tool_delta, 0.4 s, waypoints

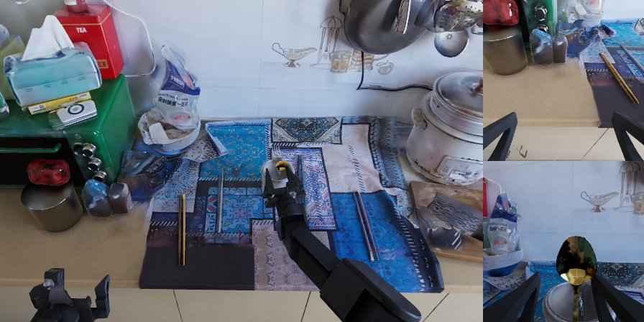R 103 735 691, -20 -31 93, 98 1 21, 54. L -338 747 375, 2 35 93, 100 -2 -1, 99. Camera 872, 0 71 70, 100 -1 0

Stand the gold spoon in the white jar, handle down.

R530506430499483499501 L500500500500500500500
